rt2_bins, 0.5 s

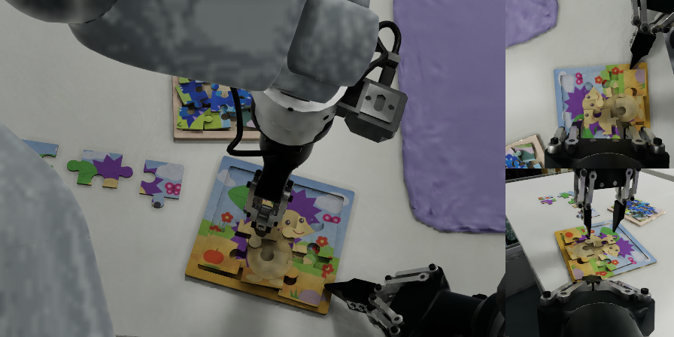R 376 -2 13, 50 65 -57, 80 -60 0, 0. L 453 59 32, 0 0 -100, -93 37 0, 48. Camera 6 195 851, 52 -13 -85, -7 -99 11

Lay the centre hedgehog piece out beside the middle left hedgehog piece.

0 128 128 128 128 128 128 255 128 119 125 128 129 135 122
